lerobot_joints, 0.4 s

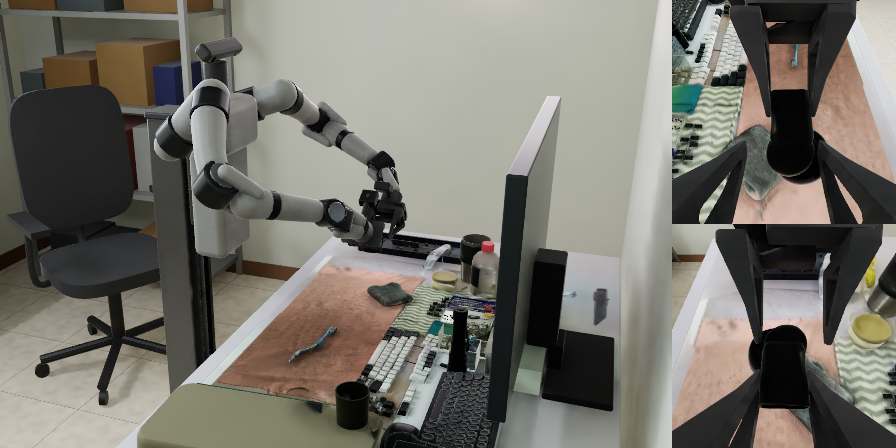R joints -43 45 -66 -107 31 11 -35, 388 58 166, -1 83 -56, 100 1 0, 35. L joints -18 67 -33 -116 27 3 -58, 395 106 167, -1 -83 -56, -100 1 1, 56. Camera 936 -1643 863, -33 88 -34, 93 35 0
{"right_j1.pos": -42.8, "right_j2.pos": 45.0, "right_j3.pos": -65.7, "right_j4.pos": -107.1, "right_j5.pos": 30.9, "right_j6.pos": 10.7, "right_j7.pos": -34.7, "right_grip.pos": 39, "left_j1.pos": -18.1, "left_j2.pos": 67.0, "left_j3.pos": -33.1, "left_j4.pos": -116.4, "left_j5.pos": 26.6, "left_j6.pos": 2.7, "left_j7.pos": -57.8, "left_grip.pos": 63}

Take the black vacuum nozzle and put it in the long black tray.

{"right_j1.pos": -42.7, "right_j2.pos": 45.0, "right_j3.pos": -65.7, "right_j4.pos": -107.0, "right_j5.pos": 30.8, "right_j6.pos": 10.5, "right_j7.pos": -34.8, "right_grip.pos": 0, "left_j1.pos": -18.2, "left_j2.pos": 67.2, "left_j3.pos": -33.2, "left_j4.pos": -116.8, "left_j5.pos": 26.4, "left_j6.pos": 3.0, "left_j7.pos": -57.4, "left_grip.pos": 0}
